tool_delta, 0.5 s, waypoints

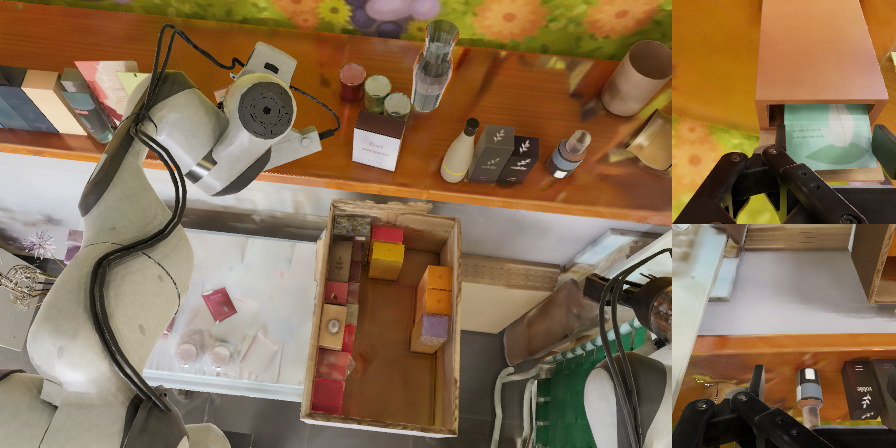R 427 816 231, 5 87 49, -99 -1 13, 88. L -167 856 576, -24 79 56, -92 -1 -38, 65. Camera 1350, 0 93 37, 100 0 0

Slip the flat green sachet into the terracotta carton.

L503494509500500500514
